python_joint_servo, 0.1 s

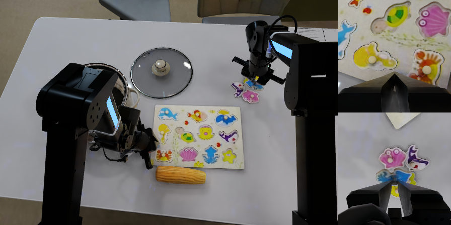R joints 4 147 114 -46 12 39, 507 -251 73, 11 -15 -98, 62 78 -5, 11. L joints -17 135 44 26 24 -124, 315 85 20, 23 -46 -86, -96 -25 -12, 0. Camera -1 0 850, 46 5 -89, -1 -100 -6
right.servo_j([0.072, 2.572, 1.987, -0.806, 0.206, 0.680])
right.gripper.move(0.011)
left.servo_j([-0.291, 2.352, 0.772, 0.454, 0.418, -2.164])
left.gripper.move(0.000)

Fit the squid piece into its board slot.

right.servo_j([0.162, 2.486, 1.818, -0.816, 0.272, 1.048])
right.gripper.move(0.000)
left.servo_j([-0.289, 2.362, 0.767, 0.410, 0.376, -2.162])
